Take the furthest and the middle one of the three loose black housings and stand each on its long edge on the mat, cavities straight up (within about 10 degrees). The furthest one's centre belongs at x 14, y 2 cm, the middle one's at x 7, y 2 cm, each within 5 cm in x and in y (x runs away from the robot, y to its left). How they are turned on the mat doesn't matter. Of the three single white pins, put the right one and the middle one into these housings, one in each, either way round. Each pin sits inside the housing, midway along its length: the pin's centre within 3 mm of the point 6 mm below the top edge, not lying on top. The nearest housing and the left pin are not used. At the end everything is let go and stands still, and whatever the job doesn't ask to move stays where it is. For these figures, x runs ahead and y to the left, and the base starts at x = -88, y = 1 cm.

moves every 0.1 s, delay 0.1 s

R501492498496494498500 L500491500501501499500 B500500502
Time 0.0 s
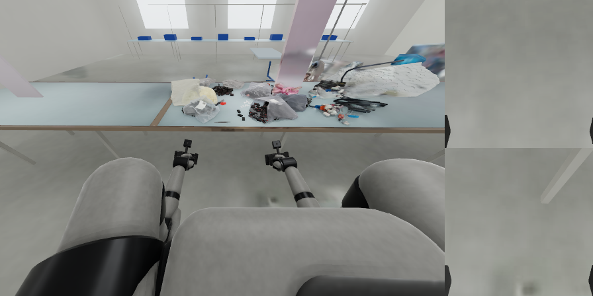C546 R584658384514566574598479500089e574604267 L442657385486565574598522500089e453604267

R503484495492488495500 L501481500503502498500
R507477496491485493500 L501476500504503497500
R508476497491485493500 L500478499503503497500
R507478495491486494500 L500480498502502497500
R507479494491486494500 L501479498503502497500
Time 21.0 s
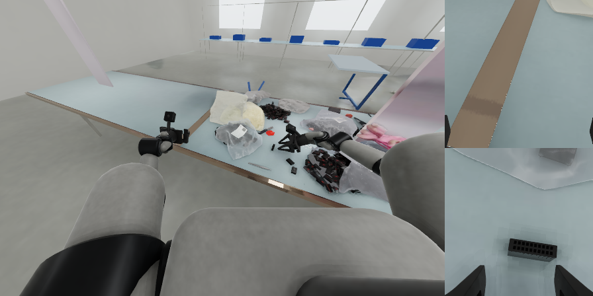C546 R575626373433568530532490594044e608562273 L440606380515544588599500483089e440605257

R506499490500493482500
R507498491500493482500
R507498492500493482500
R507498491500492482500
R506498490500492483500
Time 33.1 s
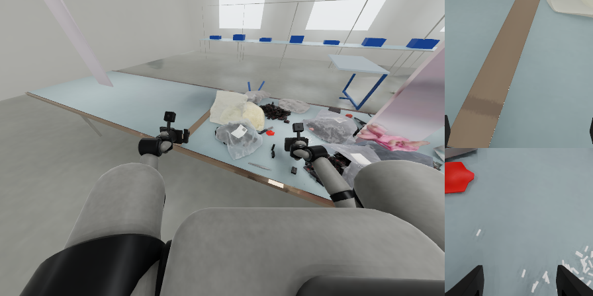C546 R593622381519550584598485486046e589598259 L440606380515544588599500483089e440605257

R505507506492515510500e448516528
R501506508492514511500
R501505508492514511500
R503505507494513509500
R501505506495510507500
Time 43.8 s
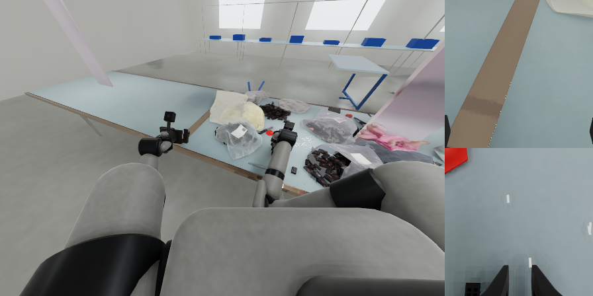C546 R582629380532571562589500454014e531601278 L440606380515544588599500483089e440605257

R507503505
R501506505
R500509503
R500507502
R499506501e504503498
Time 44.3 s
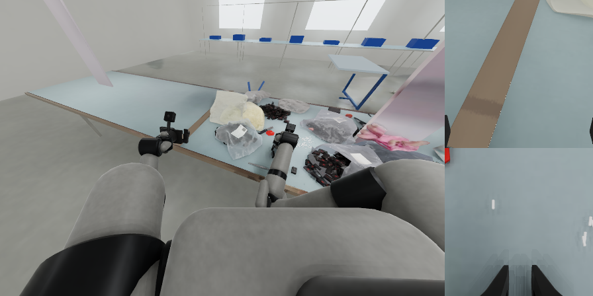C546 R584632381532571563589500455014e533601279 L440606380515544588599500483089e440605257

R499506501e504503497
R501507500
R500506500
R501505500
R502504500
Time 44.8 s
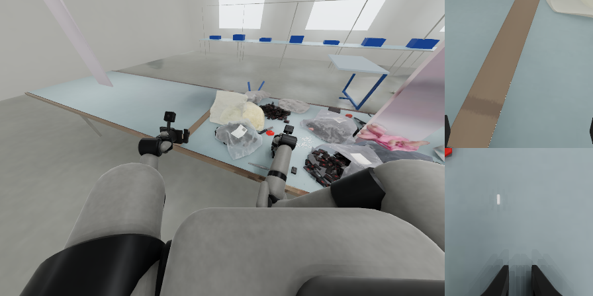C546 R583635382532570564589501455014e534601278 L440606380515544588599500483089e440605257

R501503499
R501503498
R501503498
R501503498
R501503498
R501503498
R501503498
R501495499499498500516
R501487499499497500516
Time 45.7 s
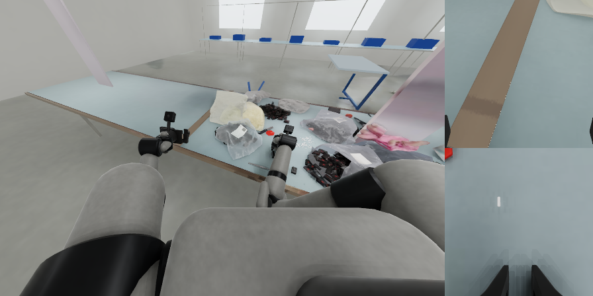C546 R583635383531570564590501456018e534602278 L440606380515544588599500483089e440605257

R503481496500497499509
R503476498501497499500
R504481486501492499500
R509488472501487499500
R510496477500492498500
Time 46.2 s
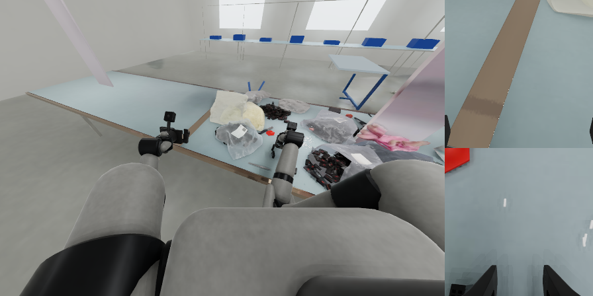C546 R584627378524570567594502465029e540604274 L440606380515544588599500483089e440605257

R508503476498492499500
R502498476500489501500
R508493475501490498500
R505501481499494499500
R502501486500495500500
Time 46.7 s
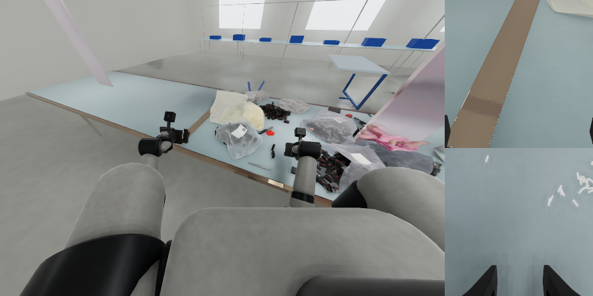C546 R588628366515571569598499480029e553611261 L440606380515544588599500483089e440605257

R501499488501494500500
R503499489501495499500
R502500490500496500500
R500497495501496500500
R500499499
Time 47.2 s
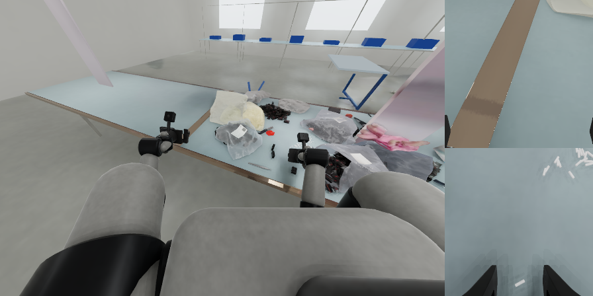C546 R590630360509571569599500487029e557613254 L440606380515544588599500483089e440605257

R498502501
R498503501
R498505500
R498503501
R498500501
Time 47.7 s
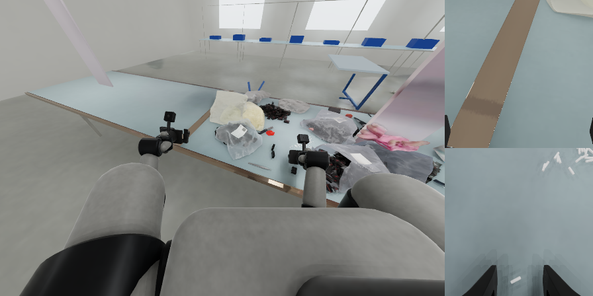C546 R590632359509571570599499488029e558613252 L440606380515544588599500483089e440605257

R498498502
R498497502
R498498502
R498498502
R499498501
R499498501
R499498501
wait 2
R500501500500501500489
R499503500500502500489
R500504500500502500495
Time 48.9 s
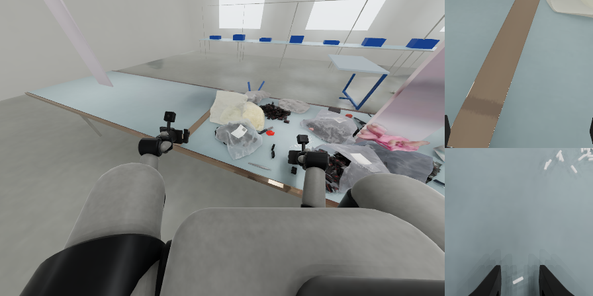C546 R590632360509570570599500488021e557613252 L440606380515544588599500483089e440605257

R499507499
R500508498
R500507498
R500506499
R500506499
